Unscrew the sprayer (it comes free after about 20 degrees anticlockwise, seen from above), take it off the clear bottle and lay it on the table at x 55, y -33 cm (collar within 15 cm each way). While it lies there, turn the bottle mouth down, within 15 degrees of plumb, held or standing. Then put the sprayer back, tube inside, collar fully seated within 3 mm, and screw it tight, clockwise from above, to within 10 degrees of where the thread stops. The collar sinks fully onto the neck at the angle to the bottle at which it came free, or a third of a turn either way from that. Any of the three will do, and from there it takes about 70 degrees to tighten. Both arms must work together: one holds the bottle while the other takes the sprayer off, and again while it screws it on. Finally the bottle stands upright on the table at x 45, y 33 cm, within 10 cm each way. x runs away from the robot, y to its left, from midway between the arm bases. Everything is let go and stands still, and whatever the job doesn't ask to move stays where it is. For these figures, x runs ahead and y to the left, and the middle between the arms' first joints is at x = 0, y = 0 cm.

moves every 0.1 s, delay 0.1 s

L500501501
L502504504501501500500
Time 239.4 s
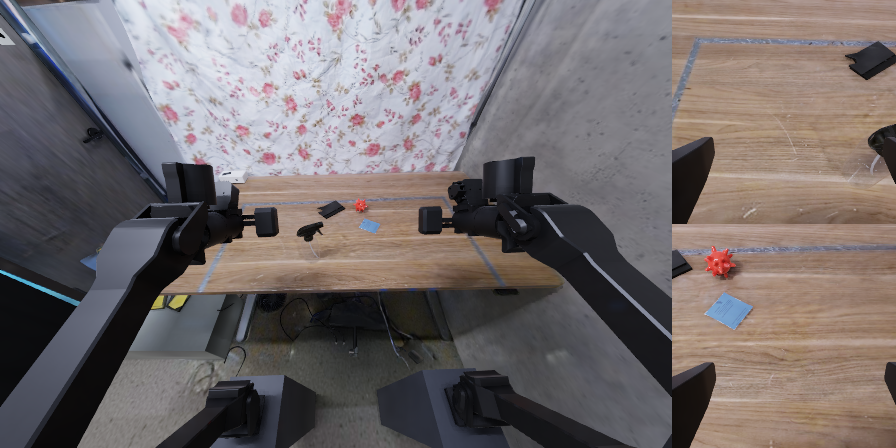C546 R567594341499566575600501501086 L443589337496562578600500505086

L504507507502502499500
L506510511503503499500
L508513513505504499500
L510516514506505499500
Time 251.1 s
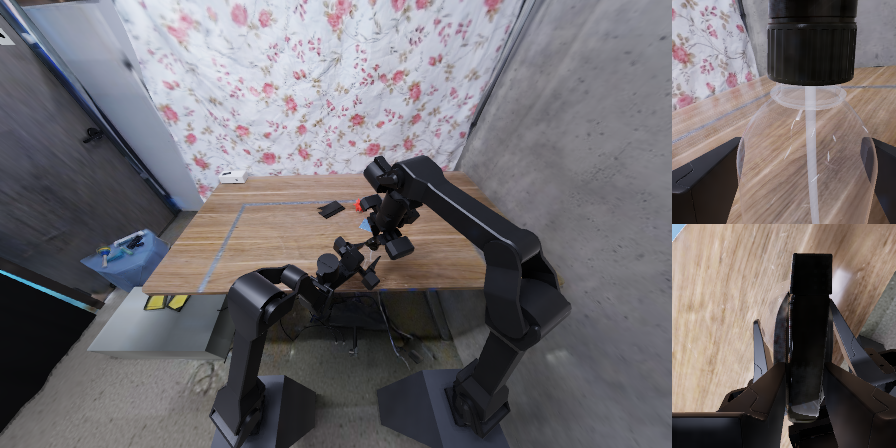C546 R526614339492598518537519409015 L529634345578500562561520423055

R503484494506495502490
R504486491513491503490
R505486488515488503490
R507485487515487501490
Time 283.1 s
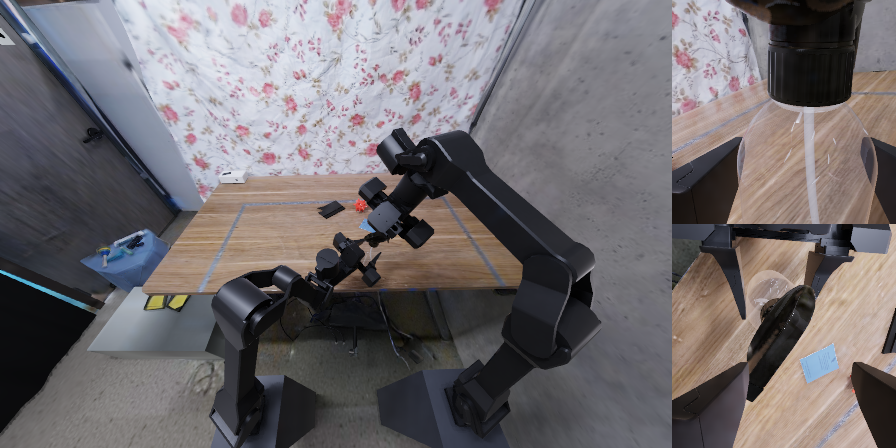C546 R528598338484594531437467570052 L528629345578500563561520424055

R498509501493517503500
R498509501493517503500
R499509501494517503500
R499509501494517503500
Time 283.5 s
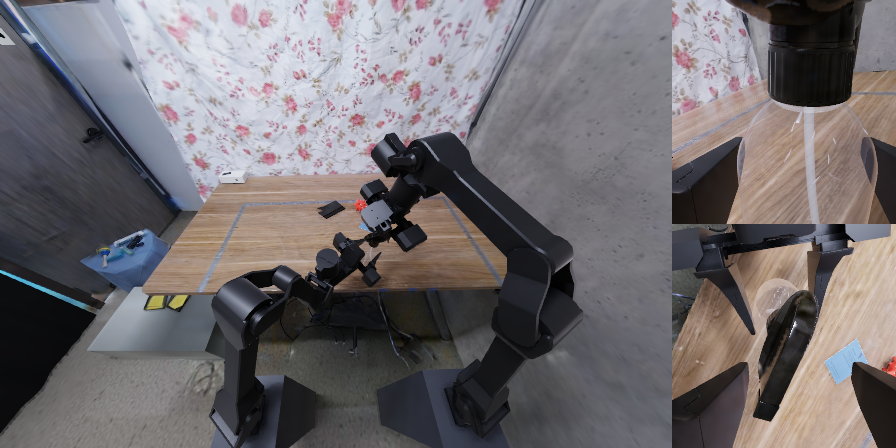C546 R528601338487596526455471585052 L528629345578500563561520424055

R499509501494517503500
R499508501494517502500
R499505501497510501500
R499505501497508501500
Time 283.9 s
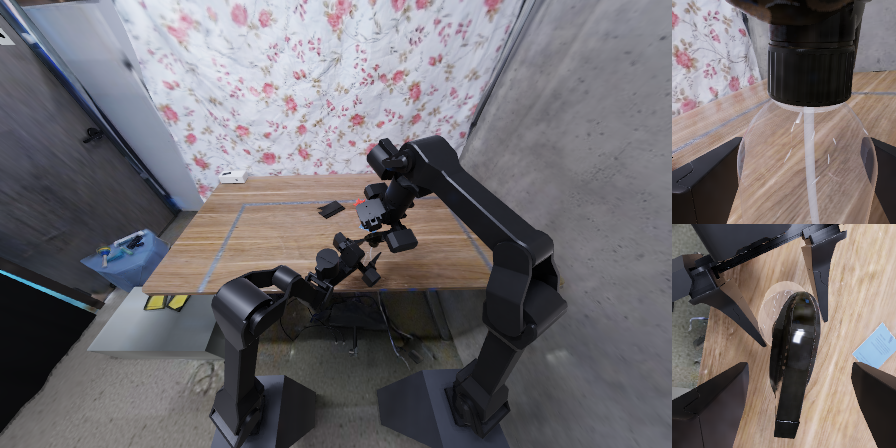C546 R527604338489597521477477594052 L528629345578500563561520424055

R499506501497509501500
R499505501497509501500
R499505501499504501500
R499505501
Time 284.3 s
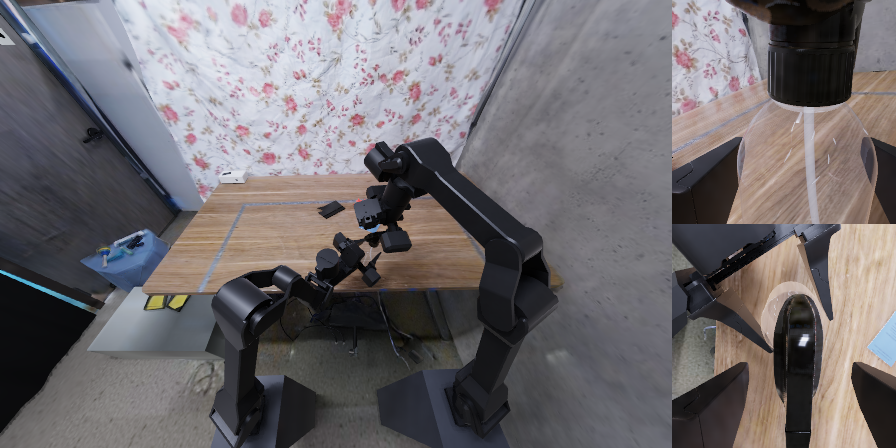C546 R527606338490598519488480597052 L528629345578500563561520424055

R500506501
R499504501
R499503501
R499504500
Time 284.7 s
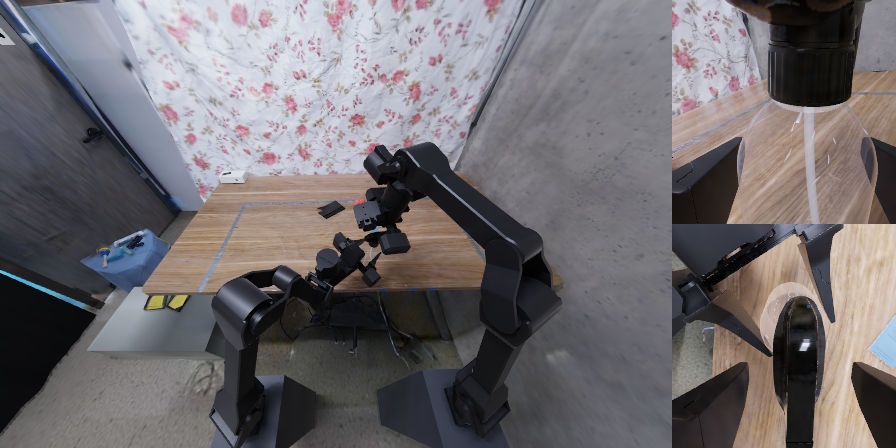C546 R527608339490598520488479597052 L528629345578500563561520424055

R500504501
R500504500
R500504501
R499505501
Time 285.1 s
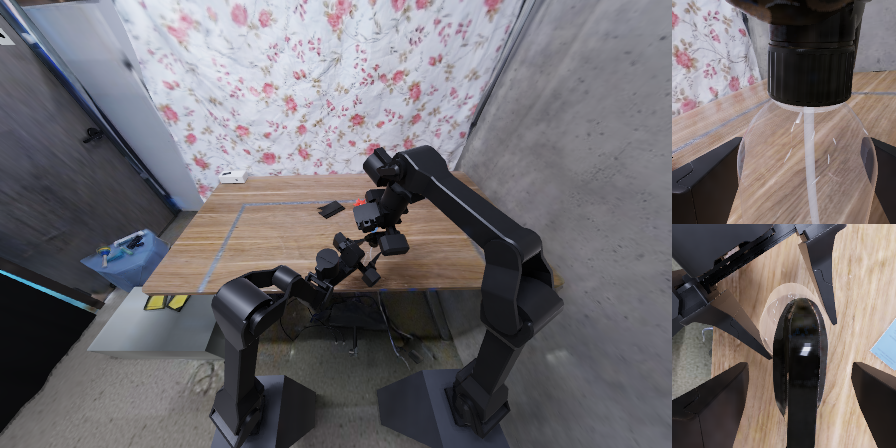C546 R527610339490598519488479597052 L528629345578500563561520424055

R499505501
R499504501
R499502500499500499460
R500501500500500500460
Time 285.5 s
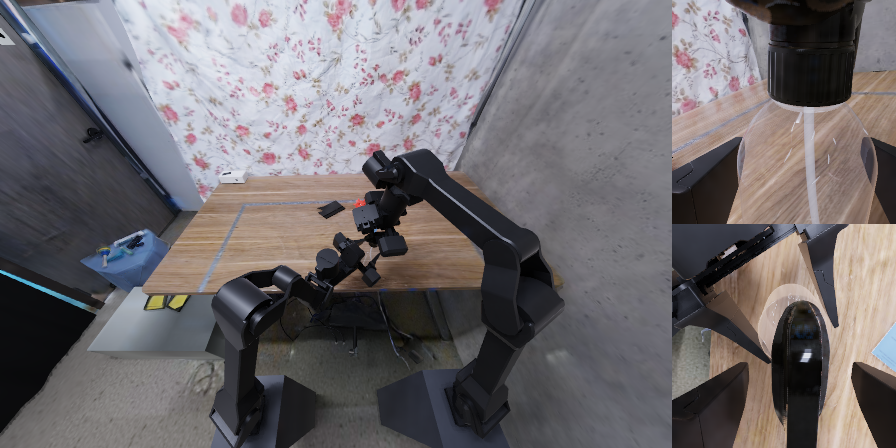C546 R527611339490598519488479597046 L528629345578500563561520424055

R500500500500500500460
R500500500500500500481
R500499501500500500486
R500500500500500500486
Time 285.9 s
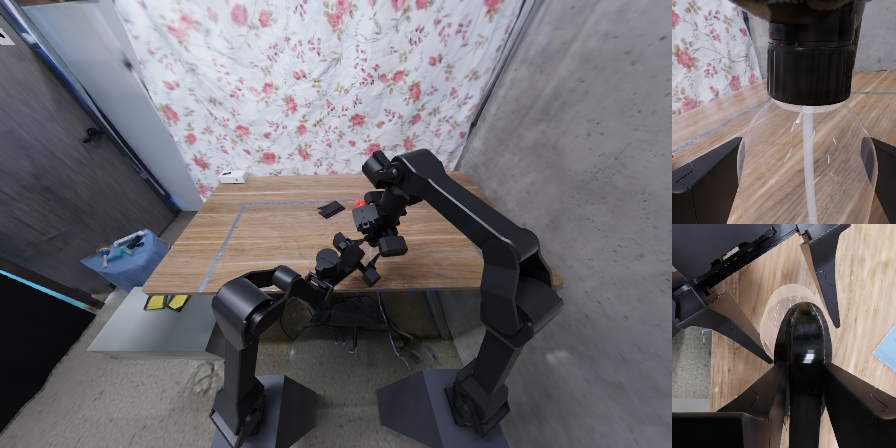C546 R526611339490598519487480597015 L528629345578501563562520424055

R500500500500500500486
R500502500
R499502501
R500502501498517503490
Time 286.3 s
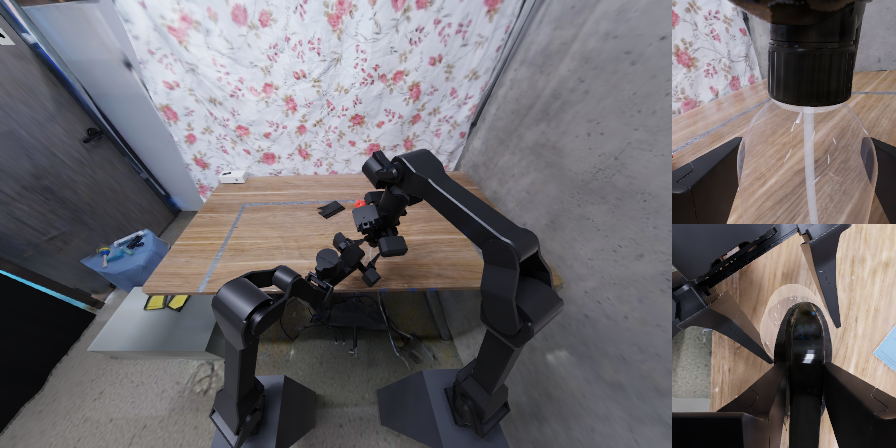C546 R526611339490598519487480597015 L528630345578501563562520424055

R500501500496534507490
R499501500496543509490
R500501500496543509490
R500501500495542509490
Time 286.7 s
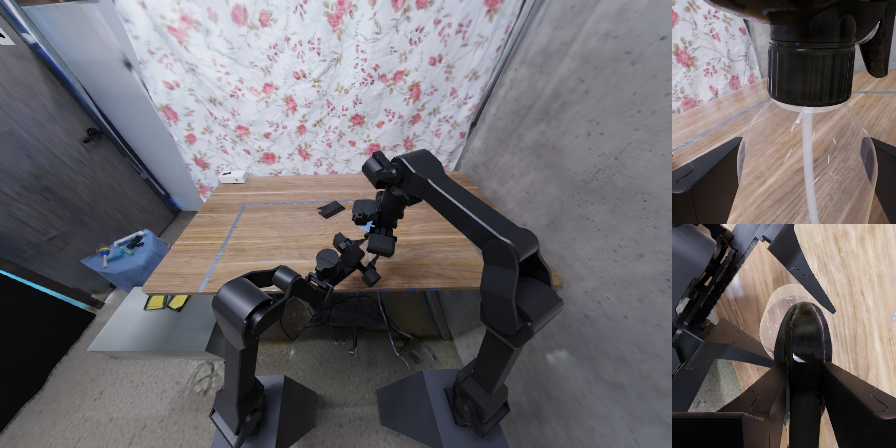C546 R526612339491598520532484593015 L528630345578501563561520424055

R500501500495543509490
R500500500497529506490
R500501500498516503490
R500501500499509502490
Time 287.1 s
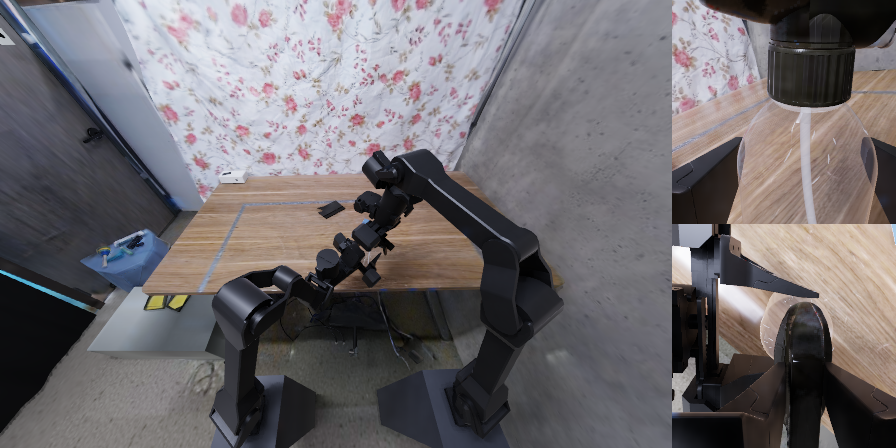C546 R526612339491598520573493568015 L528630345578501562561520423055

R500501500499510502490
R501501500498510502490
R500501500498510502490
R499501500499510502490
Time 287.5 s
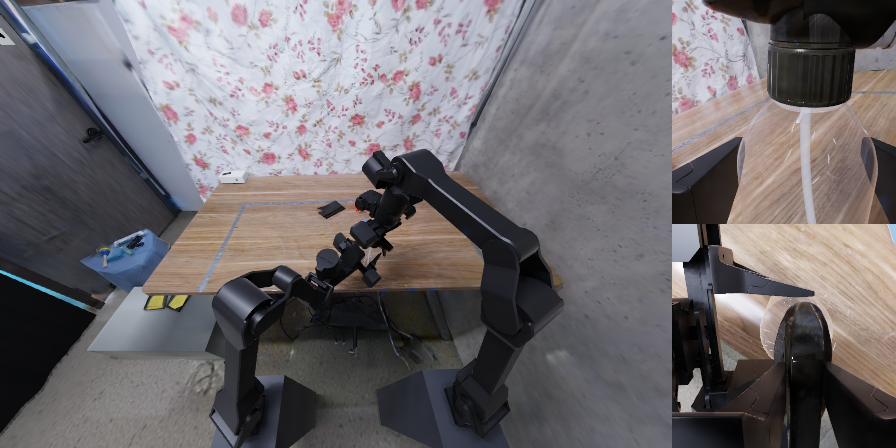C546 R526612339491598520581496558015 L529630345578501562561520423055

R500501500499510502490
R500501500499509502490
R500501500499510502490
R500500500500500500490
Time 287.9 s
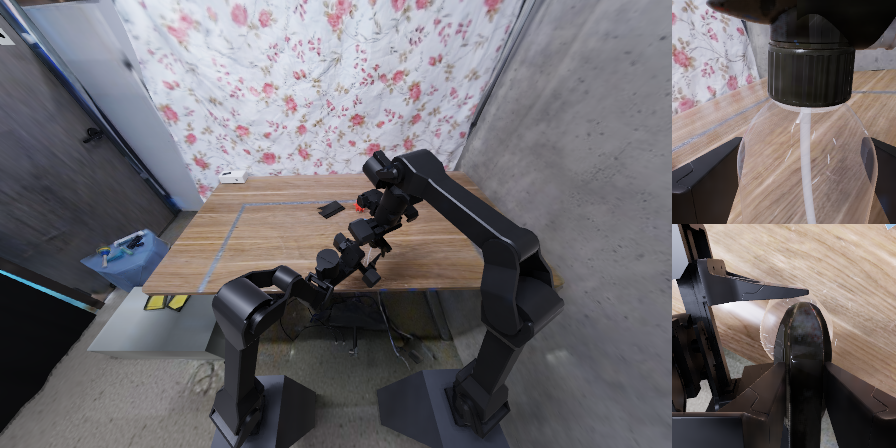C546 R526612339492598520588498547015 L529630345578501562561520423055

R500500500500500500490
hold
hold
hold
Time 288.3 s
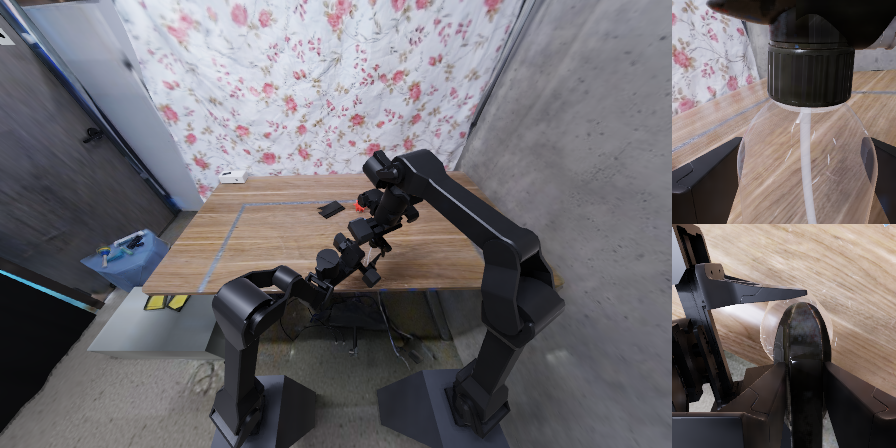C546 R526611339492598520589499545015 L529630345578501562561520423055

hold
R500501500500500500526
R500500500500500500526
R500500500500500500523
hold
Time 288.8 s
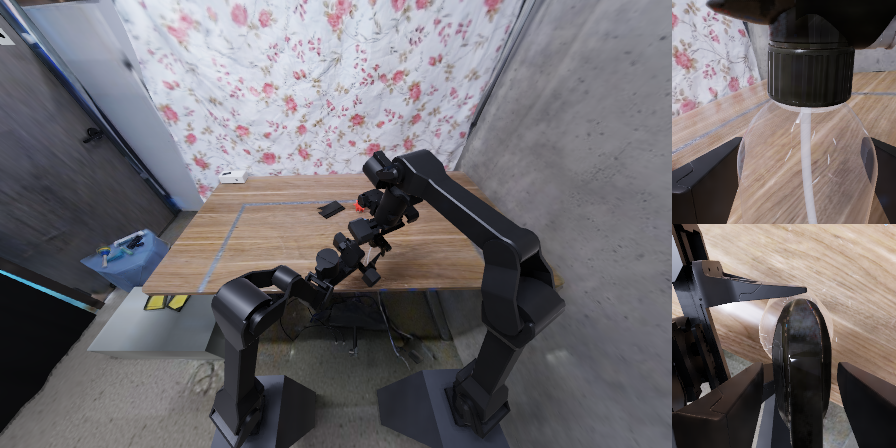C546 R526612339492598520589499545040 L528629345578500562561520423055

hold
hold
hold
hold
R502489495503500502512
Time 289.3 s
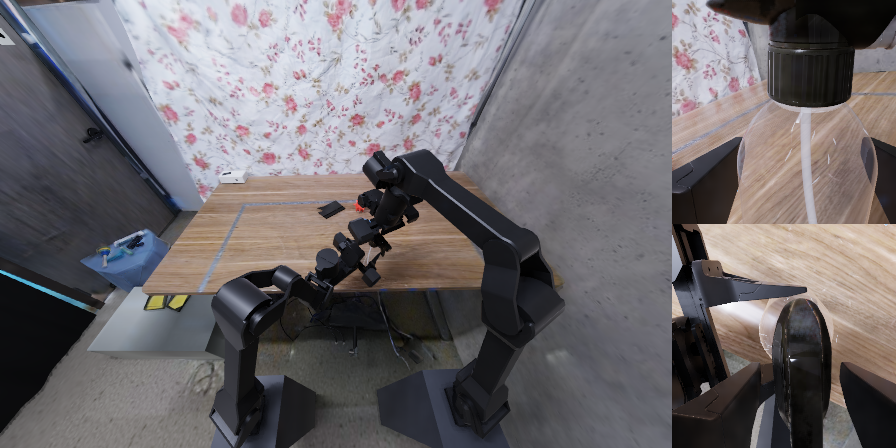C546 R526612339492598520589499545040 L528629345578500563561520423055

R504476492507500504512
R506472487511500505510
R508474484513500506500
R508481483513500506500
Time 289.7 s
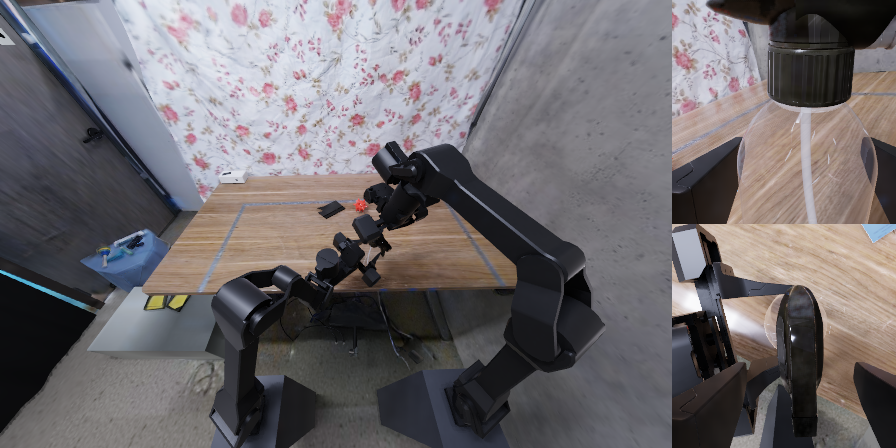C546 R528603335486594530589499545054 L528629345578500563561520423055

R508484484513500506500
R504492491508500503500
R501497497
hold
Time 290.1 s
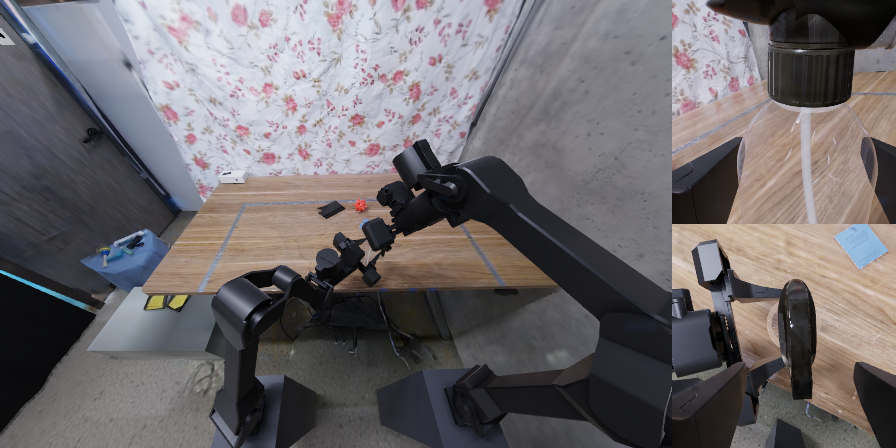C546 R530598331480588543590498544054 L528629345578500563561520423055

hold
hold
L493500505500498500490
L473502520499491499490
L445503538497482498490
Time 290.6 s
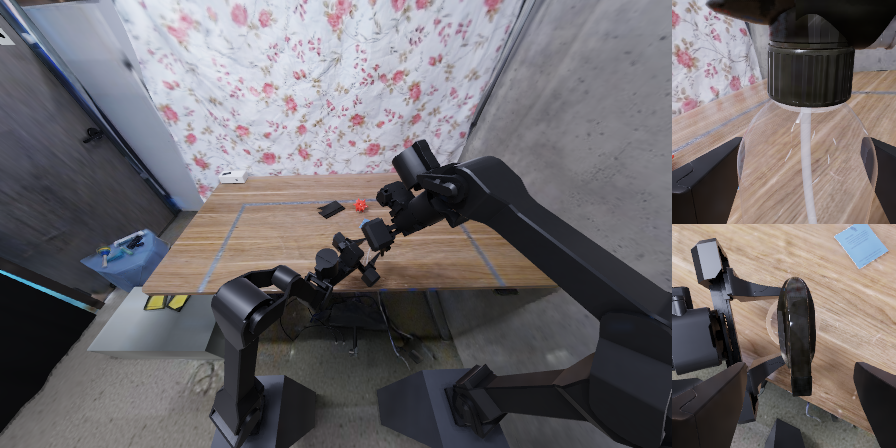C546 R530598331480588543590498544054 L526630347577501564563520425055

L418504551496473496490
L396506553495468495490
L379507547495464494490
L369507535496462494490
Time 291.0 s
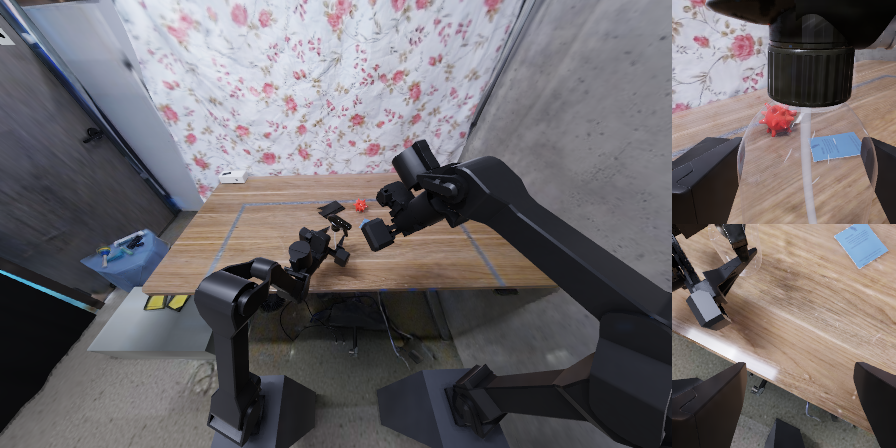C546 R530598331480588543590498544054 L492632366547502588587512453055

L367507520497462494490
L375506506498466494490
L393505496499471494490
L419505491499477495490
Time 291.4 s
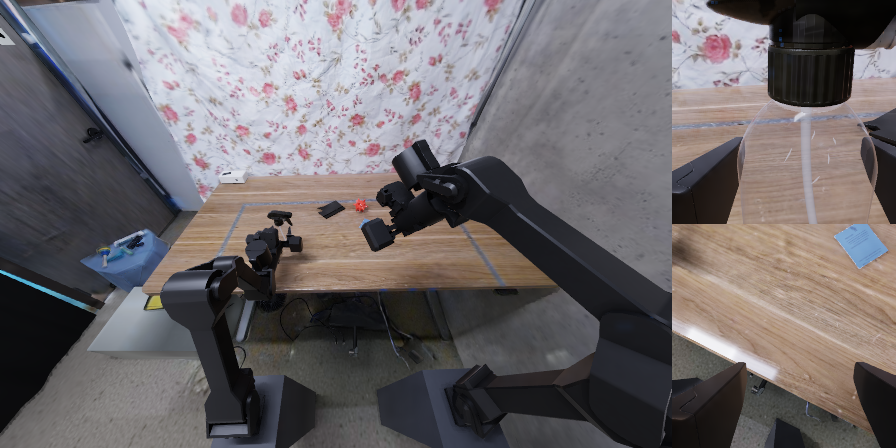C546 R530598331480588543590498544054 L441634373499504600600503501055

L452502492499486497490
L480500496500494499490
L496499499
hold
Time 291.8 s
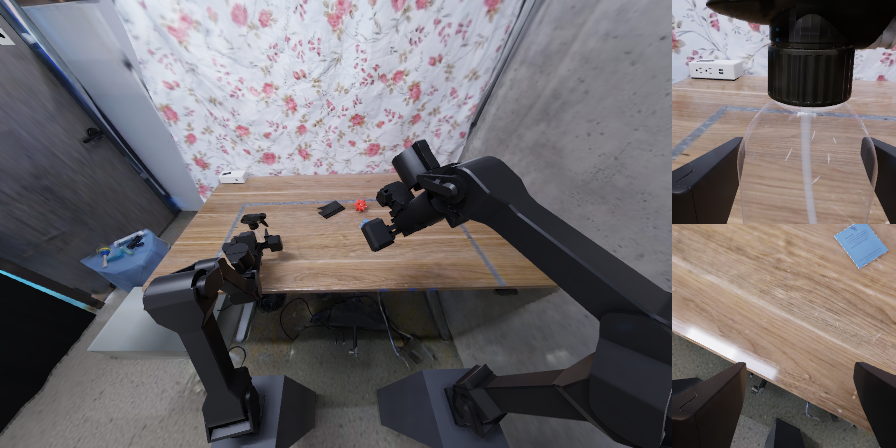C546 R530598331480588543590498544054 L423635371482505598598500518055

hold
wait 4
L500504500
L500509501
L500510501
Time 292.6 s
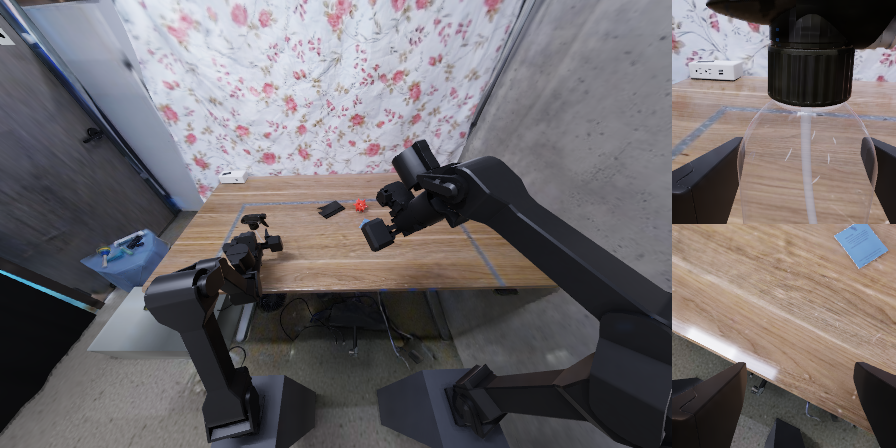C546 R530598331480588543590498544054 L424636371482505598598500518055

L500507501
L500502500
hold
L500502500499500500521
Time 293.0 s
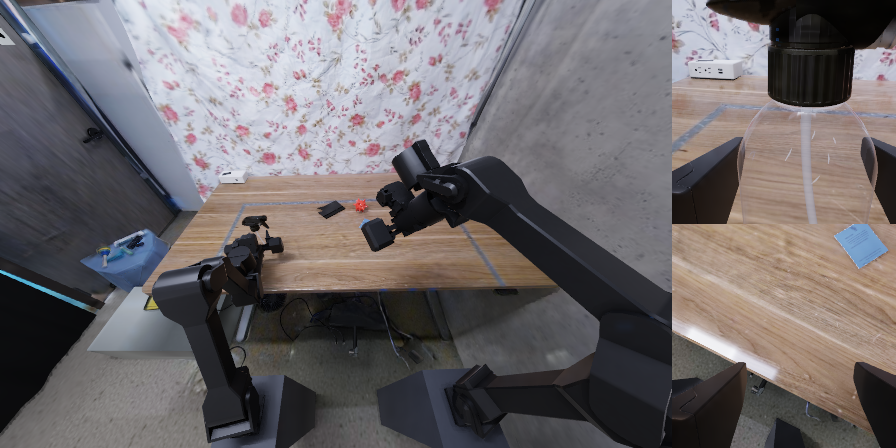C546 R530598331480588543590498544054 L424638371482504598598500518055

L500503500499500500521
L500502500500500500520
hold
hold
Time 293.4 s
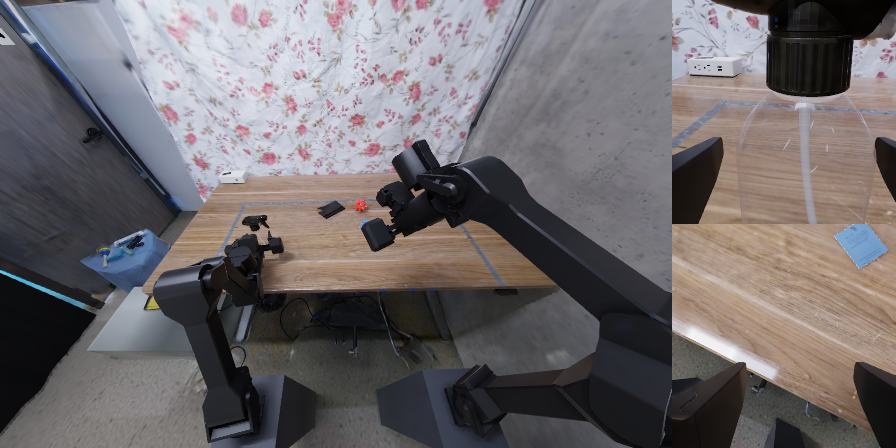C546 R530598331480588543590498544054 L424639371482504598598500518076

hold
hold
hold
L501500495500500500510
L502500489500500500510
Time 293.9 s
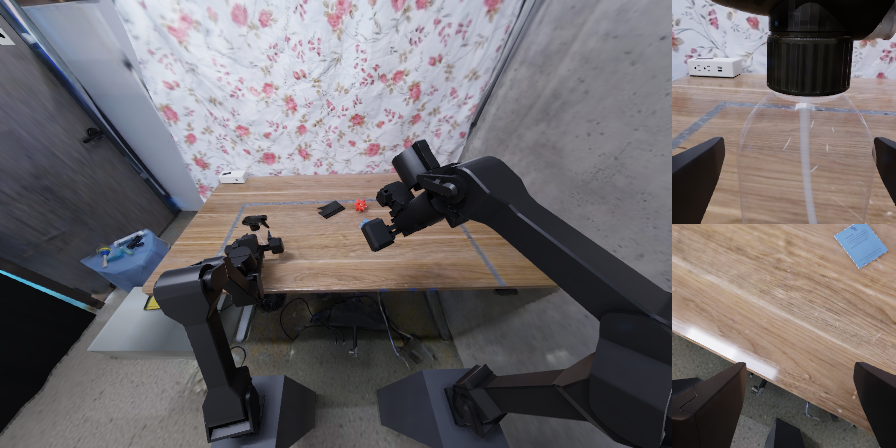C546 R530598331480588543590498544054 L424639370482504598598500518077

L503500486500500500507
L503498487
L503498487
L502498487
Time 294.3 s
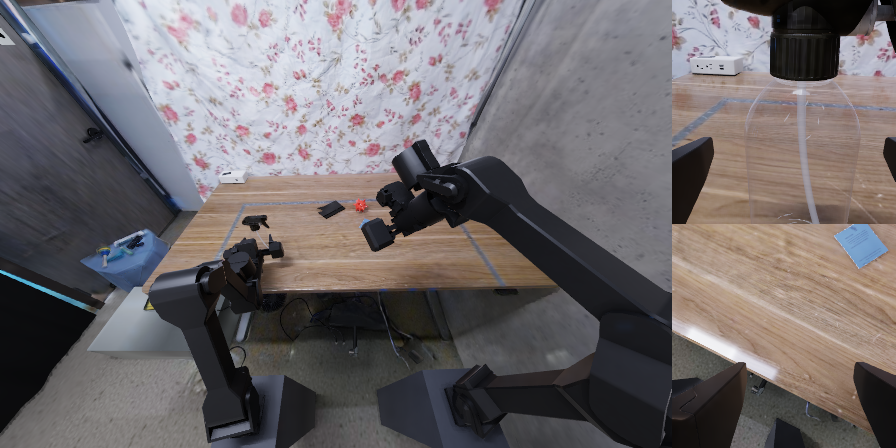C546 R530598331480588543590498544054 L425639365482505598598500518087

L502499492
L502494491
L502489487
L504483480
